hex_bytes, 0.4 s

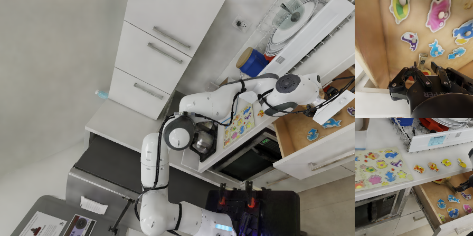R 104 677 707, 7 91 40, -98 -1 18, 53. Camera 567, -32 16 93, 46 89 0

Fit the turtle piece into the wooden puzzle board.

7FB7FA7F6800800800656
